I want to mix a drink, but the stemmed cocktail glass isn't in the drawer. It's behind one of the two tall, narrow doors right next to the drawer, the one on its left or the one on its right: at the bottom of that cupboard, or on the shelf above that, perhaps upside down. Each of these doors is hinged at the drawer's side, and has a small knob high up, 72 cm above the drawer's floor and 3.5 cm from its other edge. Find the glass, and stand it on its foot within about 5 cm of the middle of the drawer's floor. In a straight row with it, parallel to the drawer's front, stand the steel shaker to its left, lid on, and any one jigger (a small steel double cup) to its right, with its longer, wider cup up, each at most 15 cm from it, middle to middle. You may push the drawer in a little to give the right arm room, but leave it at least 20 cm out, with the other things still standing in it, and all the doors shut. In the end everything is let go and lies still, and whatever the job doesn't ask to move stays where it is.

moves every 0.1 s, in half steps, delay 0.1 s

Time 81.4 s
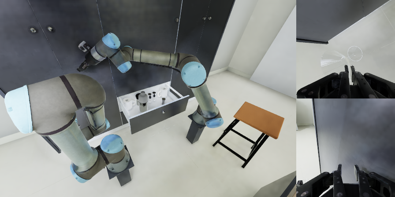C539 R391584420419555521514482597035 L359708356464593504593536501009

hold
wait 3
R516478468500496500500
R562418387499486502500
R637344286498472504500
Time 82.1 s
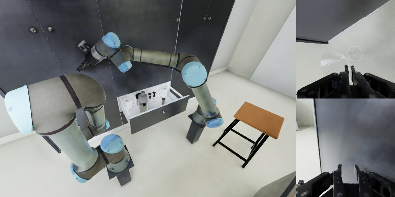C539 R393581416419555520512482598035 L359708356464593504593536501009

R614378331499476502500
R667356303499470502500
R733332281499462502500
R711350306498468504500
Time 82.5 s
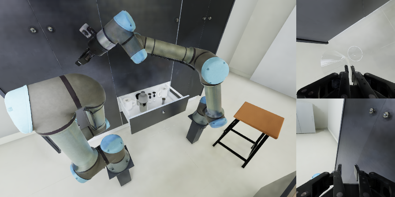C539 R419555381416554505495483598035 L359708356464593504593536501009

R729366342497468503500
R748380363497468501500
R720394384499470502500
R671428433499478502500
